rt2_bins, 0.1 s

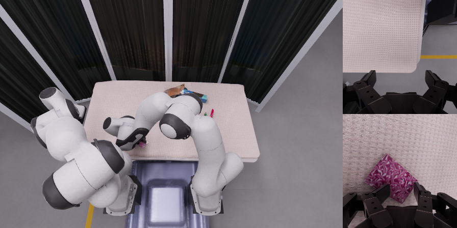R 278 155 22, 4 -43 -90, 1 -90 43, 44. L 280 470 237, -1 0 -100, -100 -1 1, 85. Camera -194 -38 1204, 50 -1 -86, 0 -100 1

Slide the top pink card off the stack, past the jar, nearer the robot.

0 128 141 129 128 128 128 122 128 128 128 128 128 128 0
